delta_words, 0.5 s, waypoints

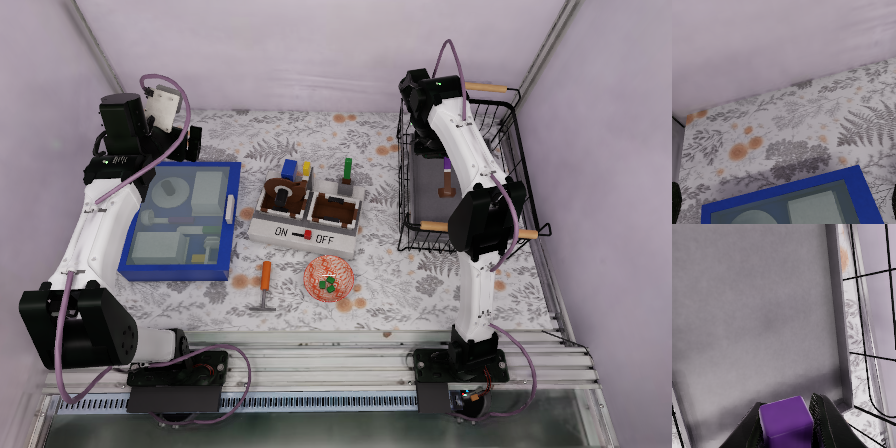R 286 717 605, 50 84 22, 86 -45 -22, 16. L -307 630 587, 5 47 88, 97 19 -16, 94. Camera 937, 3 87 50, 100 -4 0

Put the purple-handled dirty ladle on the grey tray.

R right 9 down 68 away 5 tipnear 13 ccw 2 tipleft 15 close 15 L right 0 tipaway 0
